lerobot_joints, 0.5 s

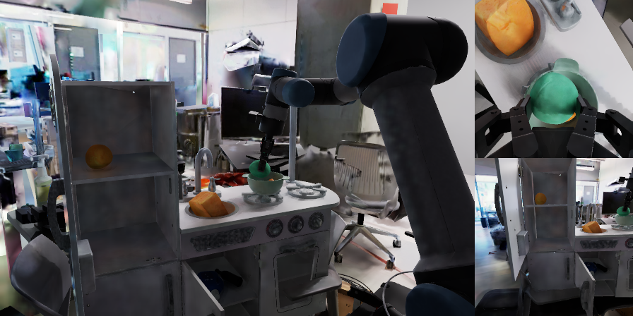R joints -209 -56 67 -106 -78 -69, 742 -194 386, 17 14 -98, 66 -75 1, 52. Camera -11 604 642, 72 -66 -21, -68 -74 0
{"j1.pos": -208.5, "j2.pos": -55.6, "j3.pos": 67.0, "j4.pos": -106.1, "j5.pos": -78.2, "j6.pos": -69.0, "grip.pos": 61}

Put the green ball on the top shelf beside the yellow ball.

{"j1.pos": -209.1, "j2.pos": -71.1, "j3.pos": 87.0, "j4.pos": -128.0, "j5.pos": -71.2, "j6.pos": -48.9, "grip.pos": 13}
